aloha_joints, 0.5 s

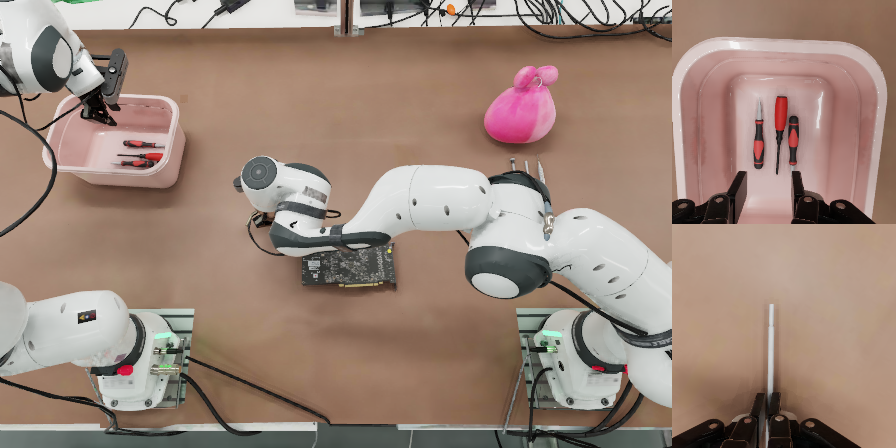R joints 59 65 13 -58 -20 125 45, 322 198 14, 8 4 -100, 51 -86 1, 5. L joints 13 3 -7 -127 4 130 96, 528 595 210, -1 4 -100, -100 6 1, 36. Camera -44 38 1051, 32 1 -95, 0 -100 -1
[0.225, 0.052, -0.125, -2.216, 0.073, 2.277, 1.676, 0.43, 1.031, 1.129, 0.229, -1.012, -0.350, 2.184, 0.782, 0.06]

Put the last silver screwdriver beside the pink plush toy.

[0.228, 0.018, -0.128, -2.205, 0.011, 2.236, 1.736, 0.43, 1.016, 1.062, 0.239, -1.053, -0.342, 2.168, 0.774, 0.00]
